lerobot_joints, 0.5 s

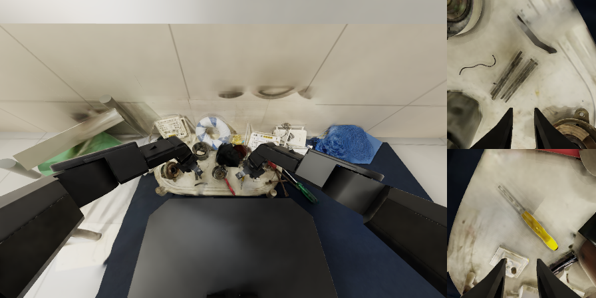R joints -34 20 67 -67 15 68 25, 450 -116 89, -6 7 -100, 84 54 -1, 29. L joints 39 -29 -74 70 -34 -65 0, 476 201 97, -5 -6 -100, -76 66 0, 21. Torso joints 322. Base. Camera 219 23 749, 51 1 -86, 0 -100 0
{"right_j1.pos": -34.2, "right_j2.pos": 20.2, "right_j3.pos": 66.8, "right_j4.pos": -67.4, "right_j5.pos": 15.0, "right_j6.pos": 67.6, "right_j7.pos": 25.5, "right_grip.pos": 29, "left_j1.pos": 39.3, "left_j2.pos": -29.0, "left_j3.pos": -74.1, "left_j4.pos": 69.7, "left_j5.pos": -34.0, "left_j6.pos": -65.5, "left_j7.pos": 0.1, "left_grip.pos": 21, "t1.pos": 322.1, "forward.pos": 0.0, "left.pos": 0.0, "turn_left.pos": 0.0}

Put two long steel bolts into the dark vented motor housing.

{"right_j1.pos": -44.7, "right_j2.pos": 17.3, "right_j3.pos": 95.4, "right_j4.pos": -67.3, "right_j5.pos": 38.0, "right_j6.pos": 59.7, "right_j7.pos": -2.6, "right_grip.pos": 30, "left_j1.pos": 47.8, "left_j2.pos": -29.0, "left_j3.pos": -100.1, "left_j4.pos": 72.0, "left_j5.pos": -54.6, "left_j6.pos": -50.4, "left_j7.pos": 17.4, "left_grip.pos": 21, "t1.pos": 322.1, "forward.pos": -0.2, "left.pos": -0.2, "turn_left.pos": 0.0}
